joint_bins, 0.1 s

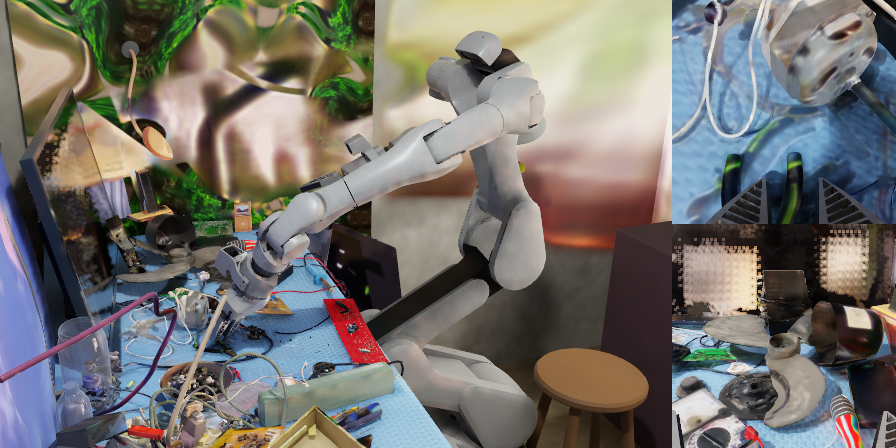R joints -144 5 8 -168 5 -25 6, 355 -260 179, 93 -1 -36, -2 -100 -2, 119. L joints -17 34 121 -50 -72 14 -42, 701 159 26, 30 -49 -82, -85 -52 -1, 28. Camera 965 1626 817, -32 -88 -34, -94 34 0

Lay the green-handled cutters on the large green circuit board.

128 128 128 128 128 128 128 252 129 126 128 131 128 127 127 61
